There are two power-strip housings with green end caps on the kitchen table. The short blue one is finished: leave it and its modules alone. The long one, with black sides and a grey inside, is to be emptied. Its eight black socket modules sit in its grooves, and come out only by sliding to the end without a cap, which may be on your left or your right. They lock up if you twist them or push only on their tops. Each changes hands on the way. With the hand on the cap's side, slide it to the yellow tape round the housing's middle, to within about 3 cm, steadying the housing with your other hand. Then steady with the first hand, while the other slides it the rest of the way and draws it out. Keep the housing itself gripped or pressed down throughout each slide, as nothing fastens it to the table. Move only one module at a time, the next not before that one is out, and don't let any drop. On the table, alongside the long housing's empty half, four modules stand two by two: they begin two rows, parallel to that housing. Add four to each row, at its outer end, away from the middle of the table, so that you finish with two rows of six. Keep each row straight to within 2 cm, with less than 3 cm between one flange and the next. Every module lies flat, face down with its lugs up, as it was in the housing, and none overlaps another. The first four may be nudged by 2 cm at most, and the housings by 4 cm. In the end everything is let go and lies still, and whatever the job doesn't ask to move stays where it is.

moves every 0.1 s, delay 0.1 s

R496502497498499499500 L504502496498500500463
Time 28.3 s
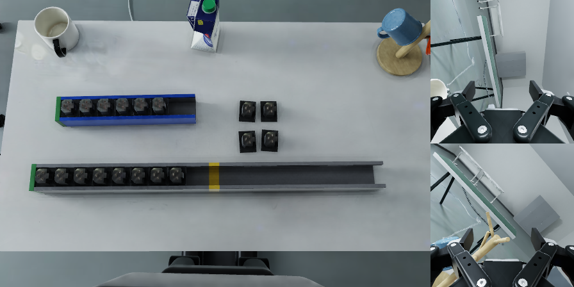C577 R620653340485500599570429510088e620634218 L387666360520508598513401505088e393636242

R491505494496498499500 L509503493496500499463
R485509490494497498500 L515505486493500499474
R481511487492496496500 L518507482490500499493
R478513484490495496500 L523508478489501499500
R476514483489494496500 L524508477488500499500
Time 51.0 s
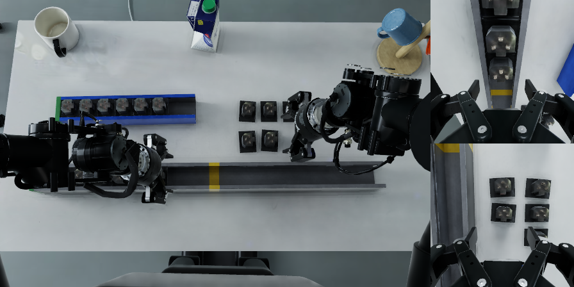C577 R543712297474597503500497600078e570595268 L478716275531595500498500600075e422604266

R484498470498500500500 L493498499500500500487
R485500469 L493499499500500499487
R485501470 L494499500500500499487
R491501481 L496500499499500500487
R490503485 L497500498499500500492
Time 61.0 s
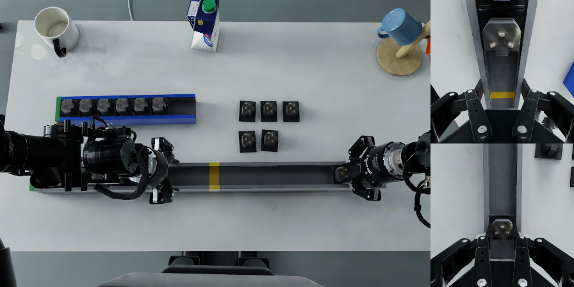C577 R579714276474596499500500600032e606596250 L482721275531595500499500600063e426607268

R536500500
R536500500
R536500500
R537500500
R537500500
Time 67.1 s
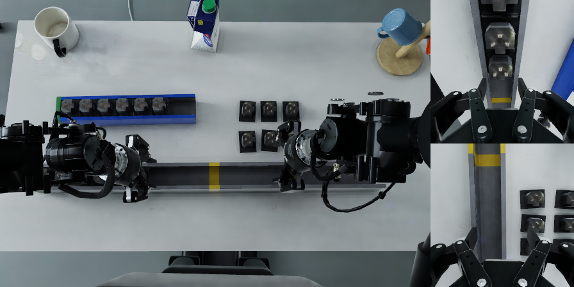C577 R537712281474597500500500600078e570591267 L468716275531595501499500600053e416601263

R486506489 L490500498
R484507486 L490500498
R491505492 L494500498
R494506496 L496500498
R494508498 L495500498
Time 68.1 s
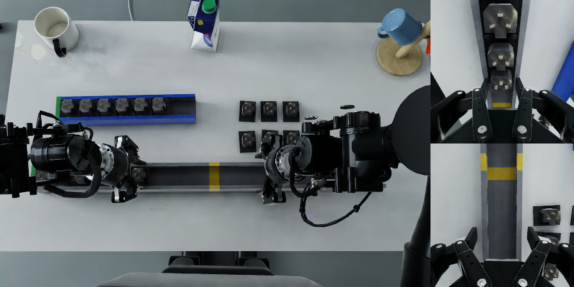C577 R528717276474597500500500600078e566597269 L463716275531595500499500600048e413600261

R498506501 L496500499
R499505501 L497500499
R499502500
hold
hold
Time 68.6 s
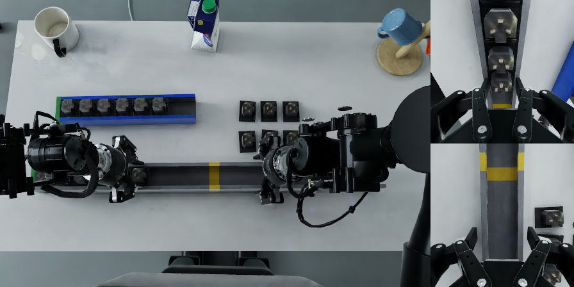C577 R528719276474597500500500600078e567599270 L461716275531595500499500600048e412600261

hold
hold
R500500500500500500494 L501499500500500500494
R500500500500500500494 L501499500500500500494
R500500500500500500487 L501500499500500500487
R500500500500500500487 L501500499500500500487
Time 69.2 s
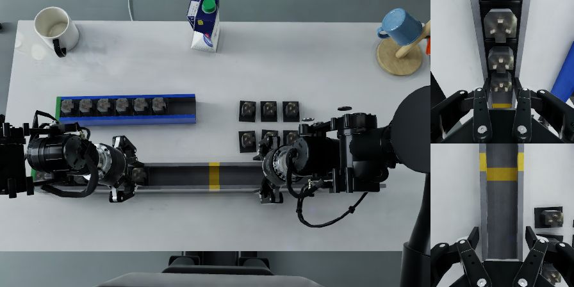C577 R528719276474597500500500600071e567599270 L461716275531595500499500600041e412600261

R500500500500500500487 L505500499500500500487
R500500500500500500490 L508499500500500500491
R500500500499500500491 L515499499500500500491
R500500500499500500494e506503500 L520500500500500500494
R500501500500500500494e507503500 L527500499500501499504
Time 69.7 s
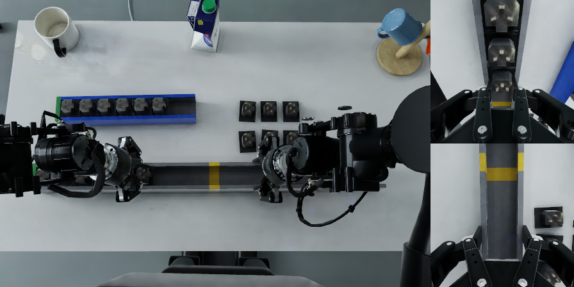C577 R528719276474597500500500600062e567599270 L465716275531595500498500600032e415600262

R500501500500500501504 L530501500
L532501500
L532501499
L532501499
L532500499
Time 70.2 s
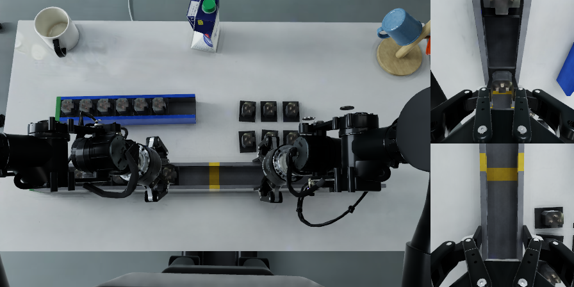C577 R528719276474597500500500600062e569600270 L480716275531595500498500600033e424603266

L532500500
L533501500
L533501500
L532501499
L528500499
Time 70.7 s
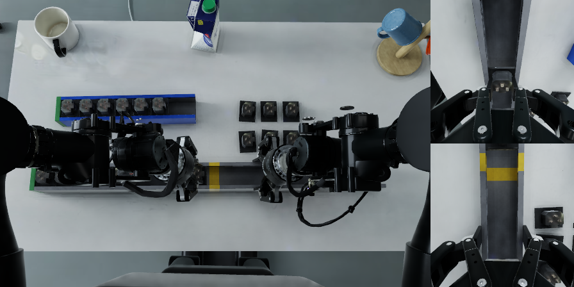C577 R528719276474597500500500600062e569600270 L496716275531595500498501600033e435606269

L525500499
L518501499
L512501499
L505501500500500500514
L503500501500500500514
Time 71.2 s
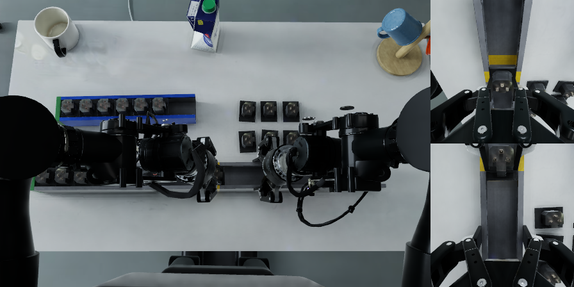C577 R528719276474597500500500600062e569600270 L506716275531595500499500600036e442608270

R500500500500500500516 L500500500500500500540
R500500500500500500516 L498500499500500500535
R498495500500500500512 L493500499500500500522
R496491500e504495498 L489500500500500500506
R488488501e501494498 L482500501
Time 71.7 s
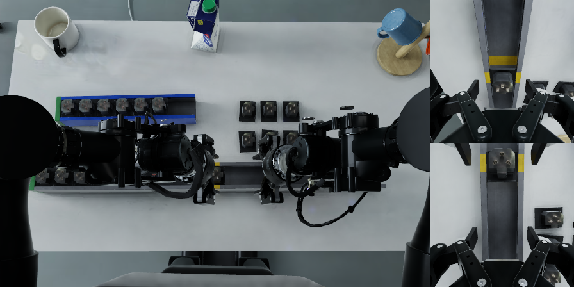C577 R527718276474597500500500600077e568599270 L504716275531595500499501600078e441608270

R482487501 L478499500
R474490500500500500494 L473500500
R471495499500499500494 L471501500
R481497500501499500487 L481501501
R484499501501500500487e497507502 L485502500
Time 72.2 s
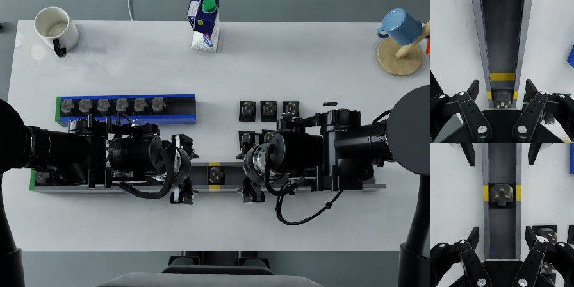C577 R517714276474597500500501600071e565598270 L492716275531595500499500600078e432606269

R482500500500500500487e498509502 L484503500
R481500499499500501487 L481504499
R489499499500500500487 L489502499
R491500499500500500491 L492503498
R490500499 L493505499
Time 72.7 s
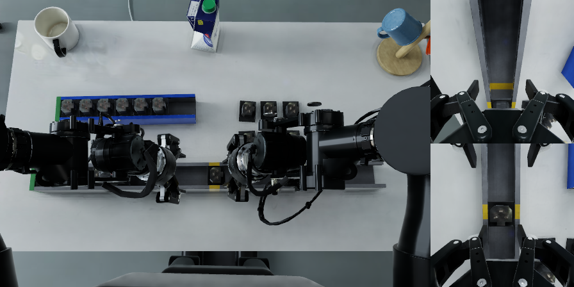C577 R510714276474596500500500600048e562601270 L486717275531595500498500600078e428605268

R491500500e500508501 L492506498
R492500499e501508501 L493505499
R492500500 L493505500
R495500500 L496503500
R496500500 L497504500
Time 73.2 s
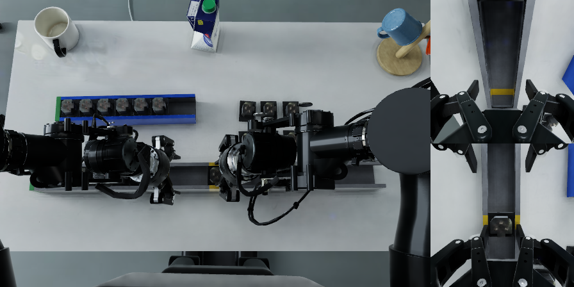C577 R506714276473596500500500600046e561603271 L482719275531595500499500600078e426606268

R494500500 L498506500
R495500499 L498505500
R499500499 L499502500
R501500499
hold
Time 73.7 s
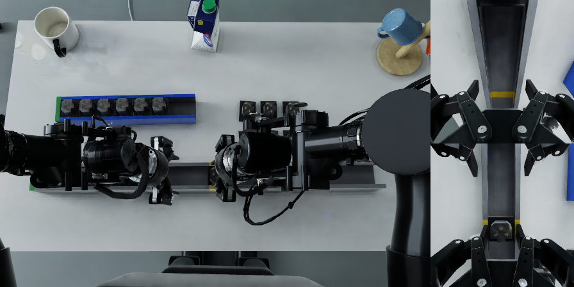C577 R504714276473596500500500600046e560604271 L482721275531595500498501600078e426607268

R501500500500500499494 L500501500500500500494
R501500500500500499494 L500501500500500500494
R500500500500500500487 L500501500500500500487
R501500500500500500487 L500500500500500500487
R504499500500500500487 L500500500500500500487
R508499500500500500491 L500500500500500500490
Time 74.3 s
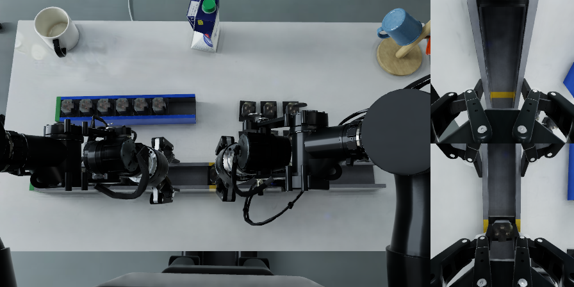C577 R504714276474597500500500600033e560604271 L482721275531595500498501600063e426607268

R516499501500500500494 L500500500500500500492
R522500501500500500494 L500500500500500500494
R530500501500500500504 L500500500500500500494
R535500500e531497496 L500500500500500500504
R536500501e531497495
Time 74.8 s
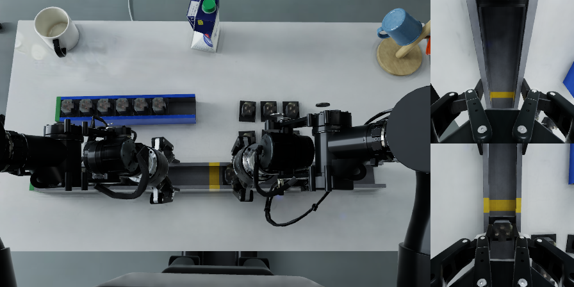C577 R515714276474596500499500600032e567602270 L482721275531595500498501600062e426607268

R536500499
R536500500
R535500500
R535500501
R536499500
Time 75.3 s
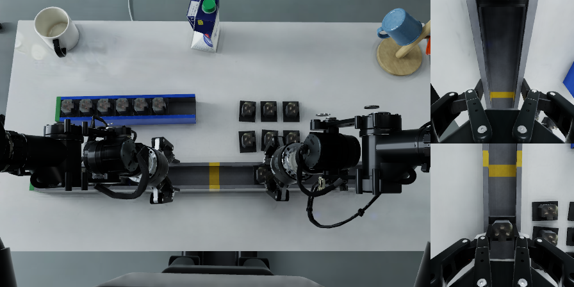C577 R534714276474596500499500600032e582599266 L482721275531595500498501600062e426607268

R535499501
R535500500e526498487
R537500500e527499486
R535500500
R535500501
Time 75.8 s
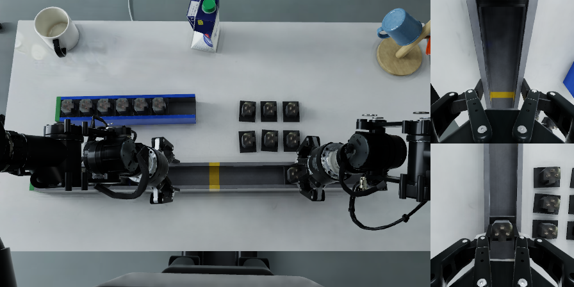C577 R550714276474596499499500600032e593597261 L482721275531595500498501600062e426607268

R535500501
R536500501
R536500501
R537500501
R536500501
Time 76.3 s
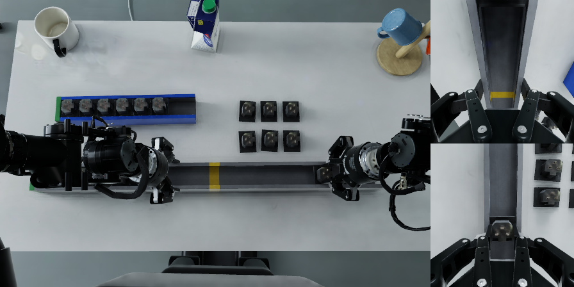C577 R568714276474596499499500600032e601596254 L482721275531595500498501600062e426607268

R536500501
R537500500e515503486
R537500500e513503487
R536500501
R537501501
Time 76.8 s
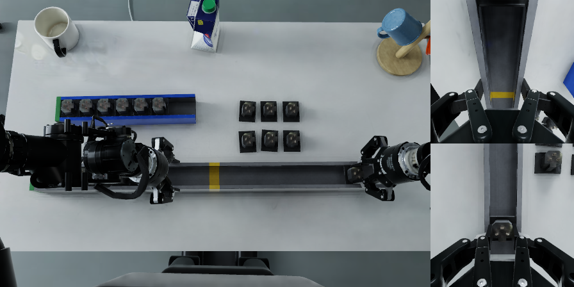C577 R586714276473596499499500600032e607597248 L482721275531595500499501600063e426607268

R538501500
R538501500
R537500500
R532500499
R528501499
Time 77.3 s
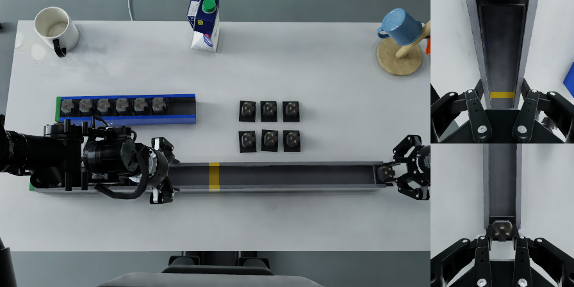C577 R603714276473596500499500600032e610599246 L482721275531595500498501600063e426607268

R523500502e496504507
R519499505e493504510
R513497513
R508497519
R500497527
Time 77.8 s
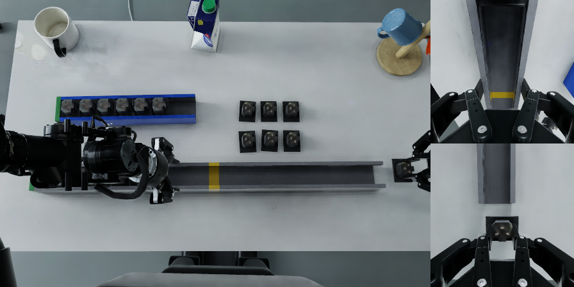C577 R613713280474596500500500600032e608602249 L482721275531595500498501600062e426607268

R494497530
R487499531502499500500
R486501527
R481501526501499499500
R480501524501498499500
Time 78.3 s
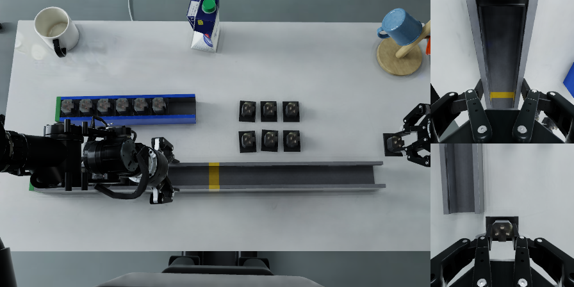C577 R607712295473596503501498600032e599606259 L482721275531595500498501600062e426607268

R478502523501499500500
R477502523501499500500
R476503522501499499500
R475503522502499500500
R472503520
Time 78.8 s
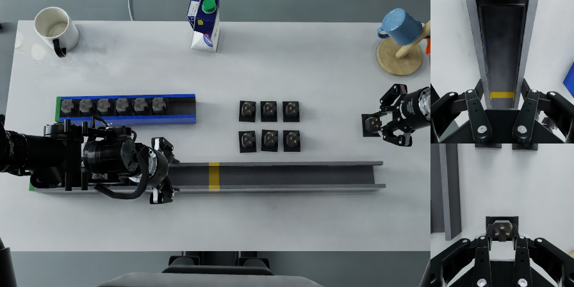C577 R595713307474596507500493600032e588608265 L482721275531595500498501600062e426607268

R471505518501500500500
R470506516501500500500
R469506514502499500500
R469508511
R468509510
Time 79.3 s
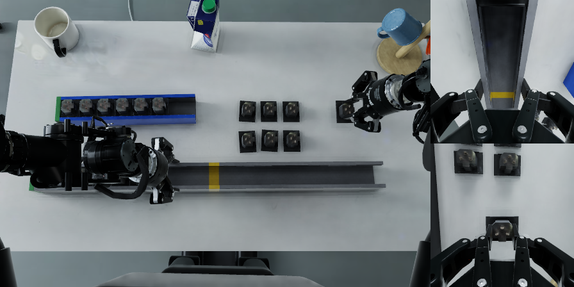C577 R581716315474596509500490600032e581611268 L482721275531595500498501600062e426607268

R480506506
R484507503
R484510503
R481510503
R489507502
